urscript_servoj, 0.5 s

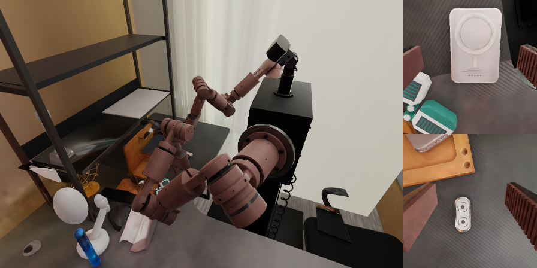R joints -43 107 69 -93 -5 122 47, 400 -103 87, 35 -5 -94, -13 -99 0, 62. L joints -129 -88 147 -122 -46 110 4, 285 132 69, -4 -24 -97, -98 22 -1, 81. Camera -43 740 778, 31 -76 -56, -93 -38 0
servoj([-0.7565, 1.8636, 1.1995, -1.6177, -0.0804, 2.1300, 0.8211]) # right
rq_move(61) # right
servoj([-2.2482, -1.5351, 2.5583, -2.1206, -0.8034, 1.9171, 0.0757]) # left
rq_move(0) # left

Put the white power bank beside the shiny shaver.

rq_move(62) # right
servoj([-2.2112, -1.5411, 2.5765, -2.1151, -0.7625, 1.9031, 0.0882]) # left
